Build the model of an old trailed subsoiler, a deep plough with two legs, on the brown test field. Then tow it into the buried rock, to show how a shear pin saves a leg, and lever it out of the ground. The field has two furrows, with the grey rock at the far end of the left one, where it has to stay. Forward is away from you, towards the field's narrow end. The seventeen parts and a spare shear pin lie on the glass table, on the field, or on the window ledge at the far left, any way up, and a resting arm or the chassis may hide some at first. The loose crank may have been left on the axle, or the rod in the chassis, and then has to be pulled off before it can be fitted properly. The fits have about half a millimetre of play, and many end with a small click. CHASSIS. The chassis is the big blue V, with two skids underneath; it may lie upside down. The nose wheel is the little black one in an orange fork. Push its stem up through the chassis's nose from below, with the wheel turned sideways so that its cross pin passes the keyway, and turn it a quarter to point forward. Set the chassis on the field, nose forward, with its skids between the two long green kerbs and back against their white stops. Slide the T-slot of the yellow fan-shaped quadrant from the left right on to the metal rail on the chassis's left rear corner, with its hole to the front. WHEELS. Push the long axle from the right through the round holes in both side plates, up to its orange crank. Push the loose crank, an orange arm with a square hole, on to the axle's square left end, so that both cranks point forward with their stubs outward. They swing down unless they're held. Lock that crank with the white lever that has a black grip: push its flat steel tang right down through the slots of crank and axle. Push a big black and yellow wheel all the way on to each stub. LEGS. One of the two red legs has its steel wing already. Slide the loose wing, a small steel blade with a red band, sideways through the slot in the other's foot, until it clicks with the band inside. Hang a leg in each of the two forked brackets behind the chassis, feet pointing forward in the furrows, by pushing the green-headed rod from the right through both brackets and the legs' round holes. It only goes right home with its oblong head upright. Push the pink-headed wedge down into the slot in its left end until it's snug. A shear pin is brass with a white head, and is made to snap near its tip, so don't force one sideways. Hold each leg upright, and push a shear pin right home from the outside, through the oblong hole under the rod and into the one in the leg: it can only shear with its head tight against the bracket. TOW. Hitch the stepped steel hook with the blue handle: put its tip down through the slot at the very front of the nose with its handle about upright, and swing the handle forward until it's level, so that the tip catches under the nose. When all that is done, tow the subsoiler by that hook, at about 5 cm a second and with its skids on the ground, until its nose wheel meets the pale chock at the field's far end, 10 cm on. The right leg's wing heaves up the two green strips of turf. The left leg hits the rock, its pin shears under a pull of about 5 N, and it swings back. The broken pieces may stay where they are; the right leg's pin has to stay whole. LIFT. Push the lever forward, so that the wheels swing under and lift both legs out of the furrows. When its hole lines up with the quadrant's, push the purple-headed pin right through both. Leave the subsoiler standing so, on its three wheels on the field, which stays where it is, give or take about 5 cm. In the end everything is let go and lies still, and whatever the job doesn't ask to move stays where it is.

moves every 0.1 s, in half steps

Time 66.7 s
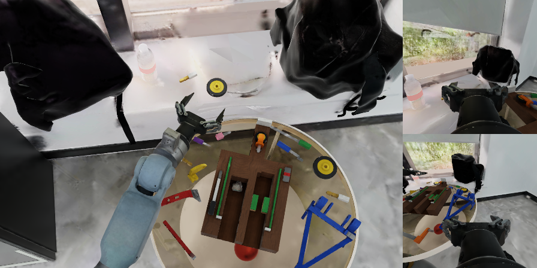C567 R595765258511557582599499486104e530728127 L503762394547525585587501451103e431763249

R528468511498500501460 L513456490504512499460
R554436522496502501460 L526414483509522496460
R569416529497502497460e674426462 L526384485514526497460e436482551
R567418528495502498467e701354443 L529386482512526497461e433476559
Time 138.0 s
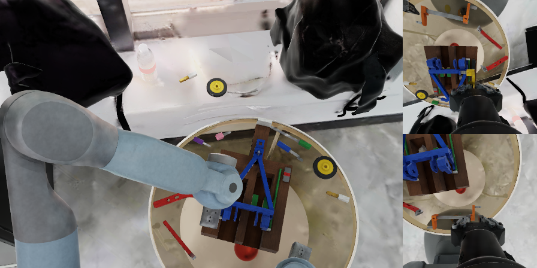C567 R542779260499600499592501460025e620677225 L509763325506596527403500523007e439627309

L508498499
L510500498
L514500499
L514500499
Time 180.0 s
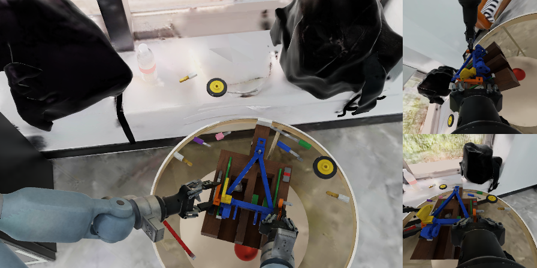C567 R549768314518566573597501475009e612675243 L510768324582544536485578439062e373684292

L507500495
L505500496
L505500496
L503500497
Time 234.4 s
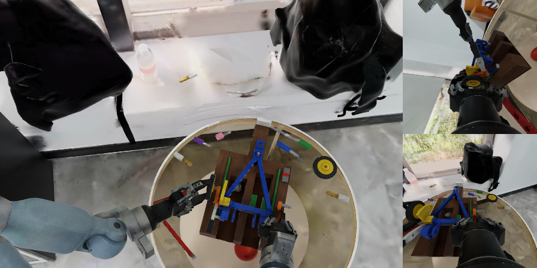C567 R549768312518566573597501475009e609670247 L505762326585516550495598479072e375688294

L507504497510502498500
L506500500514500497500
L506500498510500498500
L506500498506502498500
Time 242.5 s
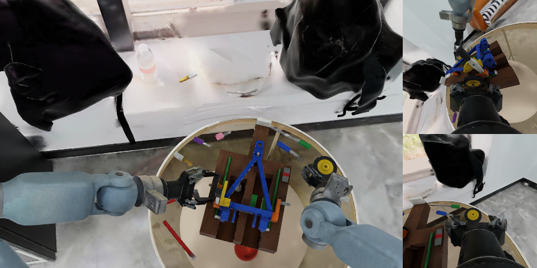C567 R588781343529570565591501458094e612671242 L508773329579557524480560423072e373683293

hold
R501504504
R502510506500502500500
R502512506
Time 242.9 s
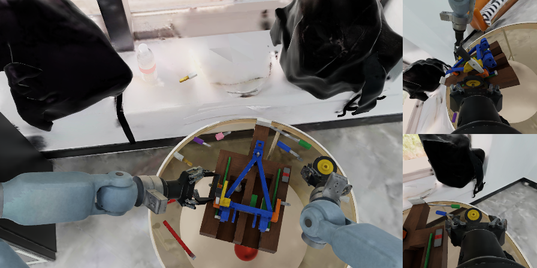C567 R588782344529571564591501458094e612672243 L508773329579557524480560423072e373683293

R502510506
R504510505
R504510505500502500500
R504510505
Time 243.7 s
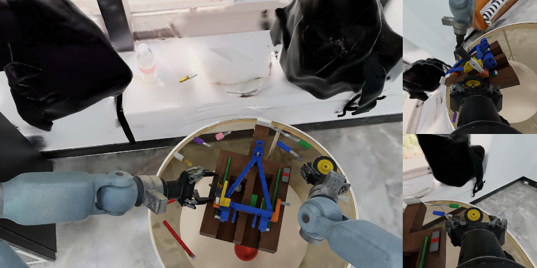C567 R589786346530571564590500456094e610675246 L509773330579557524480560423072e373683293

R504510505500502500500
R502510506
R503510507
R505510507
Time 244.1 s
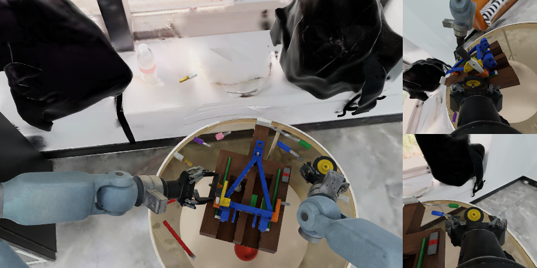C567 R590788347531571563590500456094e609676247 L508773330579557524480560423072e373683293

R504510505
R504510505
R505510507
R505510507502502499500
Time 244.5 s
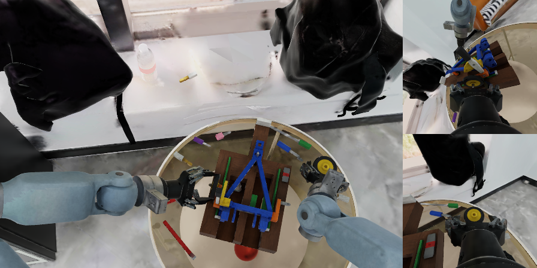C567 R590790349531571564590501456094e609678248 L508773330579557524480560423072e373683293

R504512505
R502512506
R505508507
R503504503
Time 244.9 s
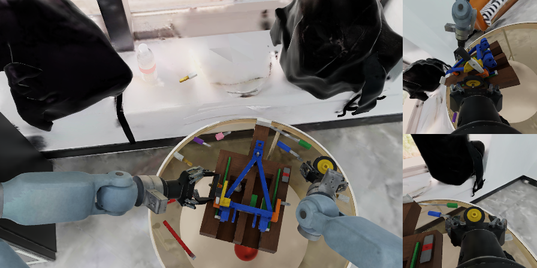C567 R591792349531571564589501455094e608679249 L508773330579557524480560423072e373683293

hold
hold
hold
R501498502500502500460
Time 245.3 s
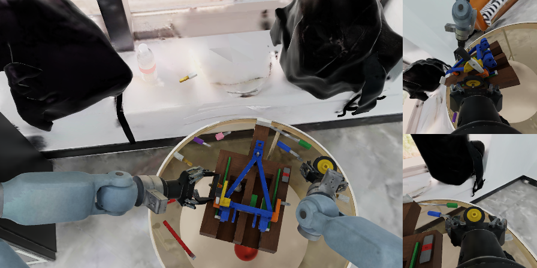C567 R591793350531570564589501455089e608679249 L508773330579557524480560423072e373683293

R500500500500502500460
R500500500500500500460
R502500499500500500460
R502500499500500500460
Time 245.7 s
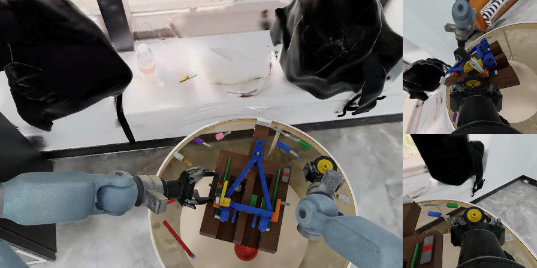C567 R591792350532570564589501455071e608679249 L508773330579557524480560423072e373683293

R502500499500500500460
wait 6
R495464493495494504490
R490430487491488506490
R485436484490480508490
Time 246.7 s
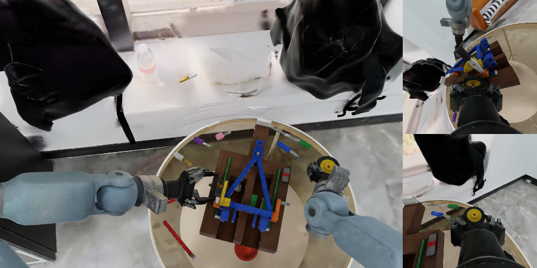C567 R590785347525574562592501461071e611673244 L508773330579557524480560423072e373683293

R473468476486472514490
R479486468482472515490
R483486472484474515490
R481486473486472514490
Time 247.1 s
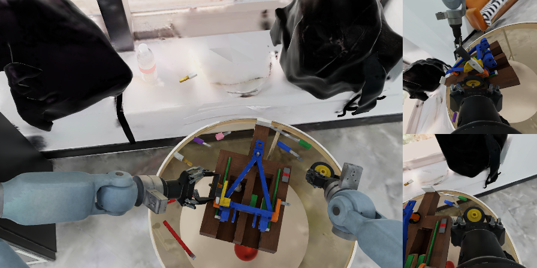C567 R584782341503583555598509481071e615666235 L508773330579557524480560423072e373683293

R485488472488472513490
R487486473488472513490
R485486474488472513490
R488486475488472513490
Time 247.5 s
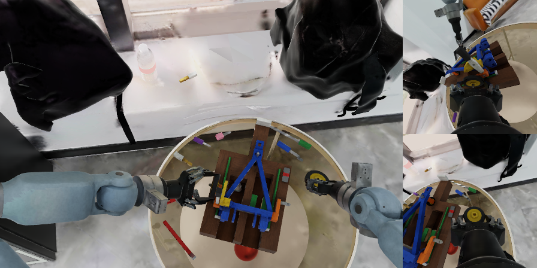C567 R579780334482588545598519502071e617662231 L508773330579557524480560423072e373683293

R487488473487472516490
R499492487503448490490
R510496503521422466490e484464519
R499496503526414462490e480460525
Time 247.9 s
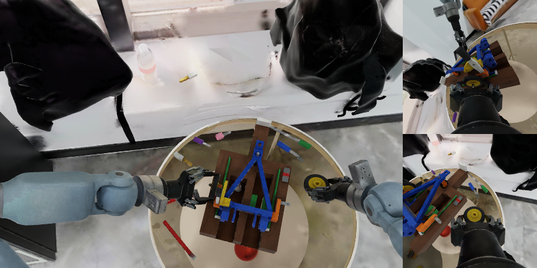C567 R579779332474588539588505547071e615658232 L508773330579557524480560423072e373683293

R501496502526414462490
R502500499524416463490
R500500500523414461490
R500498500525414460490
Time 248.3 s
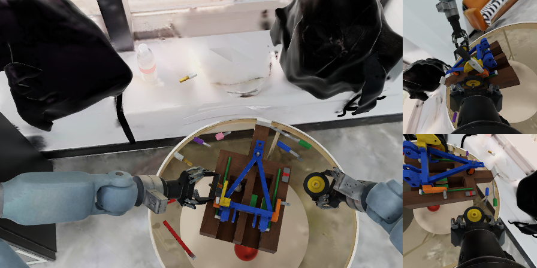C567 R579779333474588539537472588071e612652237 L508773330579557524480560423072e373683293

R503496501526414462490e486482514
R502498499524414463490e489486511
R499498503524414463490
R497496503526414462490
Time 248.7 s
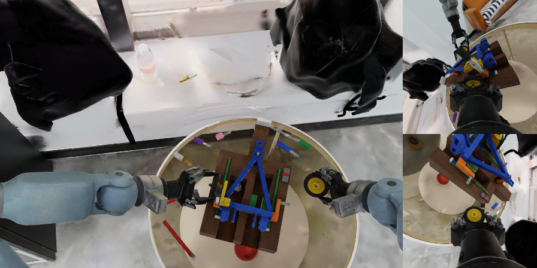C567 R578779333474589539466454582071e608648240 L508773330579557524480560423072e373683293

R501496502526414462490
R500498500524414463490
R498498501524414463490
R499498503526414462490e495496504
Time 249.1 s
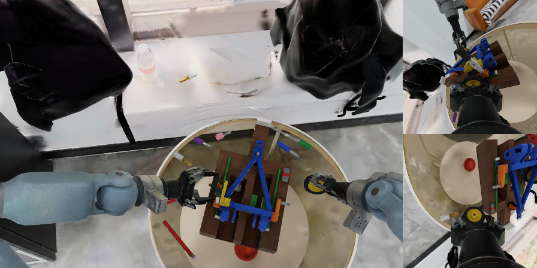C567 R578778333475589539413462530072e605645243 L508773330579557524480560423072e373683293

R498498501526416462490e497496503
R496496501525416465490
R495500498522414463490
R498498501524414463490
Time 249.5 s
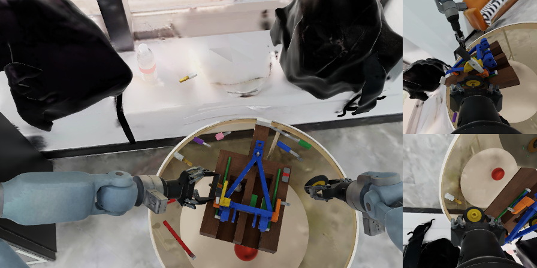C567 R577778332474588539408490463072e603643245 L508773330579557524480560423072e373683293

R501498502526414462490
R493494488512440487490
R481492473496466512490
R489490477494474517490
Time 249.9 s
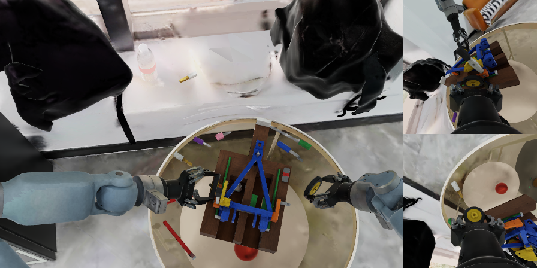C567 R573777328463587533430497429072e600642247 L508773330579557524480560423072e373683293

R490492474494472517490
R488492475494472517490
R487492477494474517490
R485492478495474519490
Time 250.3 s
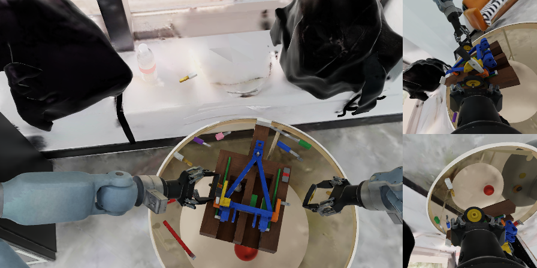C567 R569775322445582518448484416072e602647248 L508773330579557524480560423072e373683293

R485492478495474519490
R487492477497474519490
R483492479499474520490
R491496488498486511490
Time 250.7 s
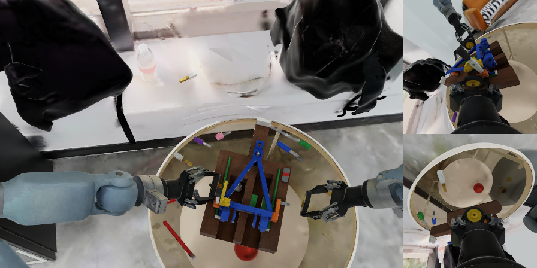C567 R566773316432574505467476409072e603654251 L508773330579557524480560423072e373683293

R489500498498494505490
R479496502500494506490
R477496501500494506490
R483498500500494504490
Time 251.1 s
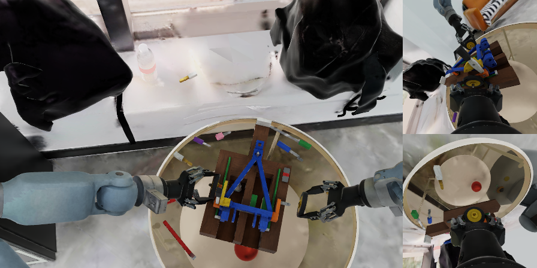C567 R563773315430571502472474407072e603656252 L508773330579557524480560423072e373683293

R484496502
R484498502499496503490
R485498500500496504490
R483498500
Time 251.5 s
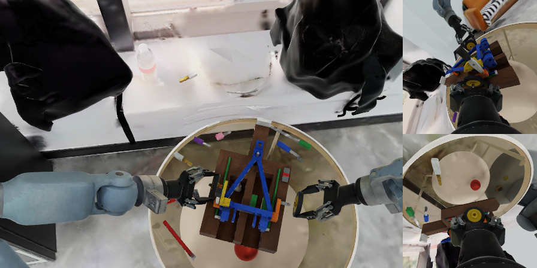C567 R561773315428570499475474407072e602657253 L508773330579557524480560423072e373683293

R489498500501498502490
R493498498
R496498501
R496498501
R496498501
R496498501
R496498501
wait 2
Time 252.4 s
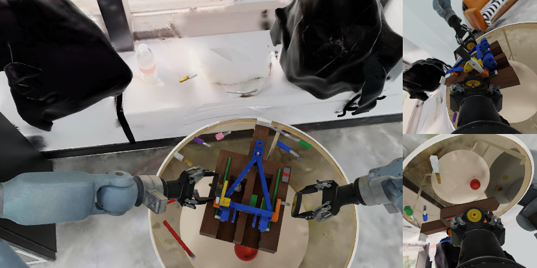C567 R560773315428569499476474407072e602658254 L508773330579557524480560423072e373683293

hold
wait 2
R499502496494498502490
R498504490490498502490
R500504496
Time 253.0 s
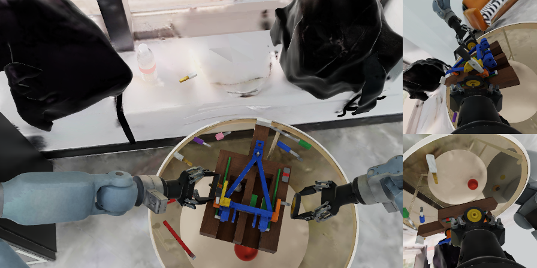C567 R559773314427568496477470407072e601659255 L508773330579557524480560423072e373683293

hold
hold
hold
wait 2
R500502500500500500506
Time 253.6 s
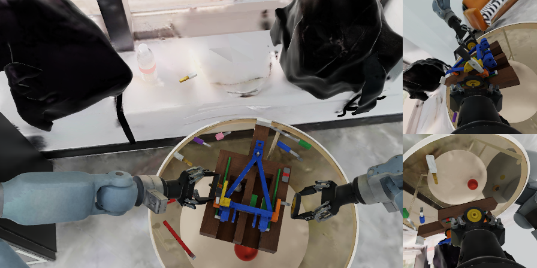C567 R559773314427568496477470407072e601659255 L508773330579557524480560423072e373683293

R501504502
R496504501
R494502500
R490502502
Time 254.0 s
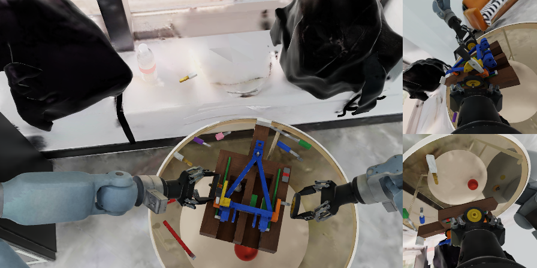C567 R559773314427569495477470408072e601659255 L508773330579557524480560423072e373683293

R490500502
R490500502
R490500502
R489498504
